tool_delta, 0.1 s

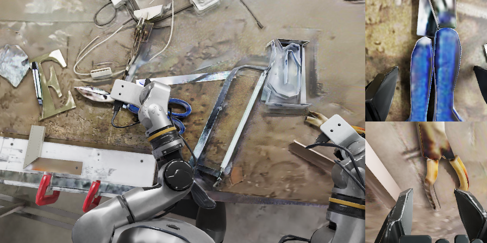R 409 733 76, 30 92 24, 71 -38 59, 44. L -115 789 193, -34 94 8, 27 1 96, 78. Camera 802, 0 98 18, 100 0 0

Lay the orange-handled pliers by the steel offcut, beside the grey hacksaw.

R499500523500501499492 L511500482500500500501
